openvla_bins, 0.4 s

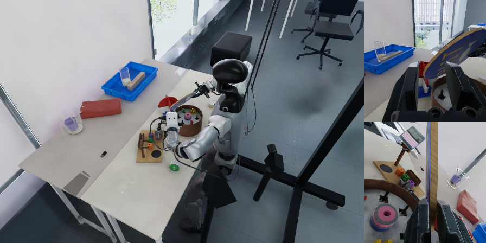R 54 -137 1245, -81 48 -33, -53 -84 7, 6. L -49 -47 1085, -7 -78 62, 100 -4 6, 25. Camera 966, 1 -71 -70

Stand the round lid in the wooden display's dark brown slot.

114 120 118 83 142 102 0 128 128 129 128 128 128 79
